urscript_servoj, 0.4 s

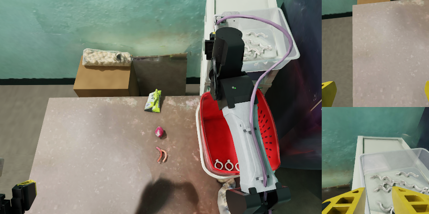R joints 11 136 151 -30 25 -6, 650 -201 363, 94 -26 -24, -21 -96 21, 28. L joints 38 66 78 -69 26 34, 250 350 284, 66 -5 -75, -7 -100 1, 94. Camera 153 -1 864, 46 -2 -89, -1 -100 1
servoj([0.1837, 2.3795, 2.6395, -0.5294, 0.4344, -0.1035]) # right
rq_move(180) # right
servoj([0.6594, 1.1433, 1.3594, -1.2052, 0.4614, 0.5856]) # left
rq_move(2) # left

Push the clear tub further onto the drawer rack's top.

servoj([0.1825, 2.3644, 2.6391, -0.5361, 0.4379, -0.1075]) # right
rq_move(178) # right
rq_move(1) # left
